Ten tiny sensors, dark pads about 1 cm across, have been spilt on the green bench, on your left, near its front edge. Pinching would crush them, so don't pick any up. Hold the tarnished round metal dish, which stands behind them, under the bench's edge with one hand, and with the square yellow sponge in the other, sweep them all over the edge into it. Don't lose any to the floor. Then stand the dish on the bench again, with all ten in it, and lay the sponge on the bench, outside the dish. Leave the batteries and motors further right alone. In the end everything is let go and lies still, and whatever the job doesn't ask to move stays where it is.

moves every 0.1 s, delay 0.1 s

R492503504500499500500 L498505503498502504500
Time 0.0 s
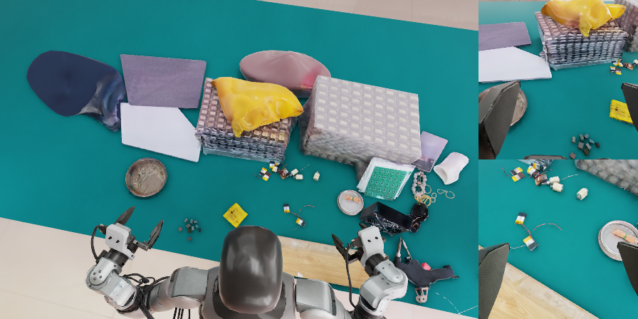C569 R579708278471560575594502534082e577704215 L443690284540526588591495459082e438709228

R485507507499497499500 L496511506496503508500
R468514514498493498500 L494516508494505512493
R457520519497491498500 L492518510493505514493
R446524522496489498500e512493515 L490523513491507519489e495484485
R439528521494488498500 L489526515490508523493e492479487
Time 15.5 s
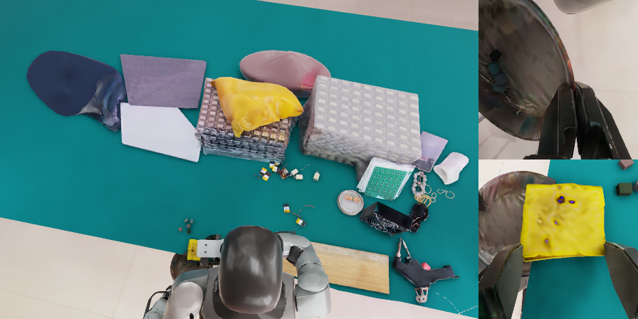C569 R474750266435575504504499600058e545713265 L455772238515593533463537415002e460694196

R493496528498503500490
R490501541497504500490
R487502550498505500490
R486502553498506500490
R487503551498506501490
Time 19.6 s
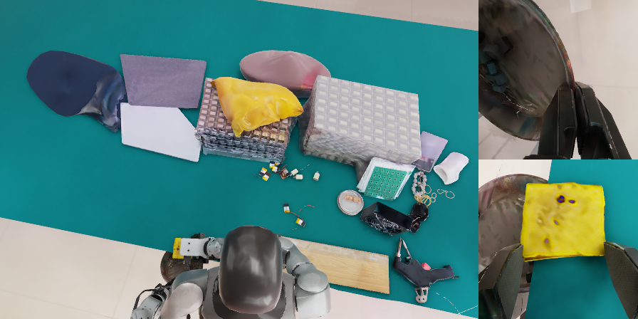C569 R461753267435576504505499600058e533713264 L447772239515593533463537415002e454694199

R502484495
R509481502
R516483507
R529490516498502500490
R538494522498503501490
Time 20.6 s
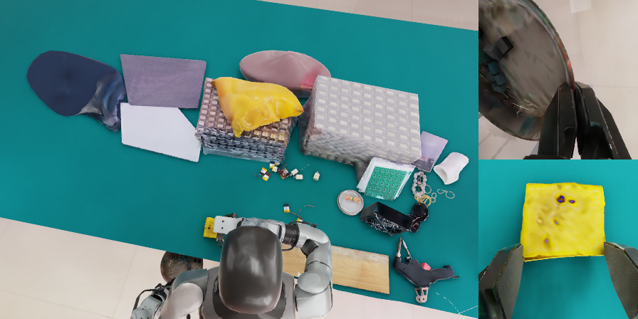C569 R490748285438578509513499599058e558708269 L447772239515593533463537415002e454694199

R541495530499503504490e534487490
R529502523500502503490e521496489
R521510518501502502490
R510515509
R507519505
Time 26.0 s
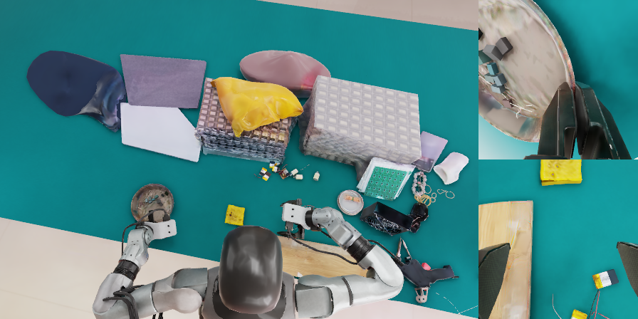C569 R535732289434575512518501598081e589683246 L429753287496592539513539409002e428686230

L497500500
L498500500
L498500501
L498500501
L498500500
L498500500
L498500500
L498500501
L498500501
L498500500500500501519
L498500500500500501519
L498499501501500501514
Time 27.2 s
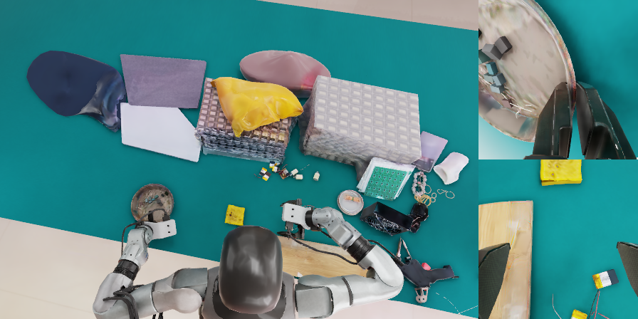C569 R535732289434575512518501598081e589683246 L429753288496592539513540409012e428687230

L498501497
L499501497
L499501498
L499501498
L499495496
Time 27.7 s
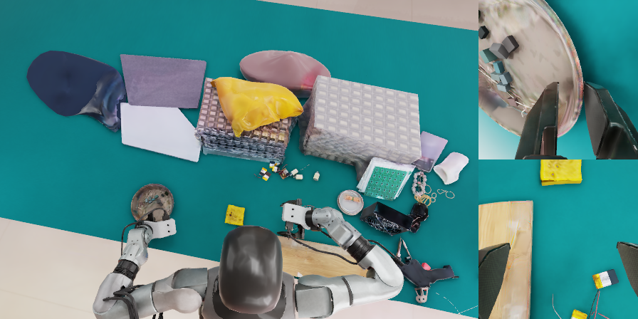C569 R535732289434575512518501598081e589683246 L428753288496591540512541409019e428686229

L501490494
L502480493
L504471499503501500500
L498464500505501500514
L493460500505502500514
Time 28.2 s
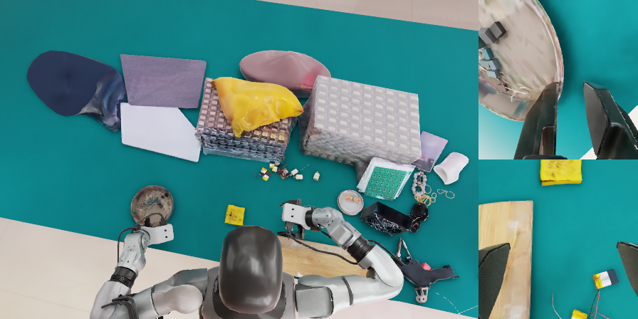C569 R535732289434575512518501598081e589683246 L427748281494594534515535407022e429683224

L487459499506502500527
L485459500506503500520
L487466501505503500519
L490473502504503500509
L496483505504502500505
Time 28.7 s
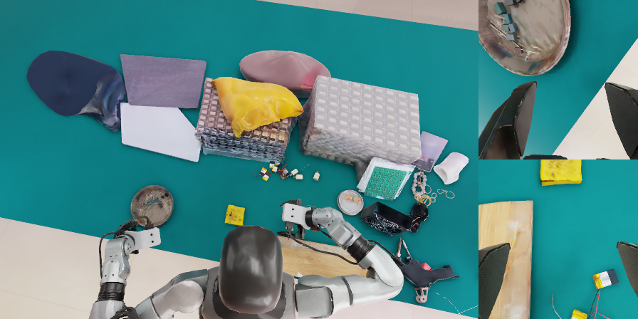C569 R535732289434575512518501598081e589683246 L421735277494593536514536408057e433679216

L499490506504501500500
L501494506504501500500
L502495505503501499500
L502495506503501499500
L502496506503501499500
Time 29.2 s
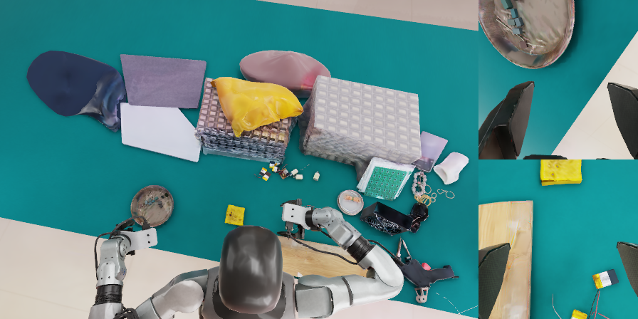C569 R535732289434575512518501598081e589683246 L420732277494593537514537408059e433679215

L501497505
L501498504
L501498503
hold
hold
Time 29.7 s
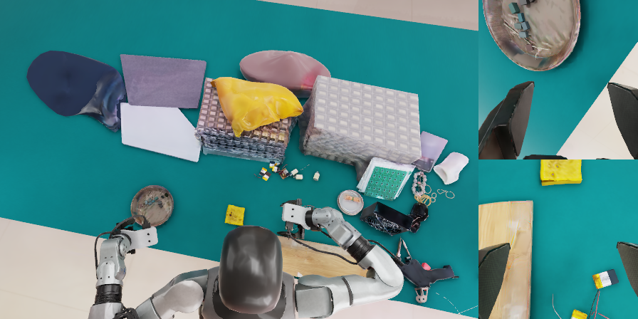C569 R535732289434575512518501598081e589683246 L420732278495592539513539409059e433679215

hold
hold
hold
hold
hold
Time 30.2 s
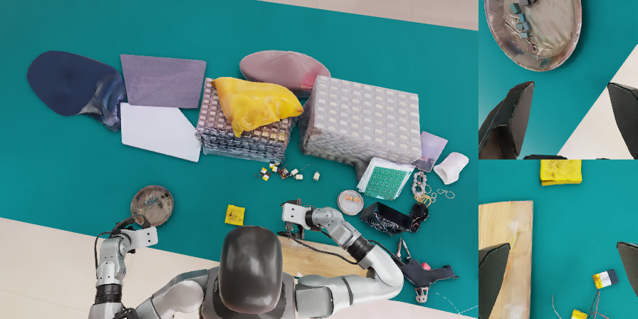C569 R535732289434575512518501598081e589683246 L420731278495592539513539409059e433679215

hold
hold
hold
hold
hold
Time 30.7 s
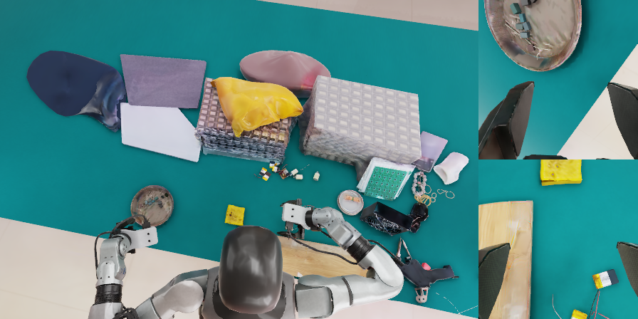C569 R535732289434575512518501598081e589683246 L420731278495592539513539409059e433679215

hold
hold
hold
hold
hold
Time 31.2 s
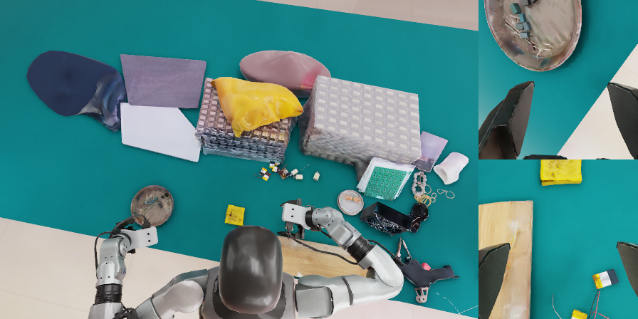C569 R535732289434575512518501598081e589683246 L420731278495592539513539409059e433679215

done
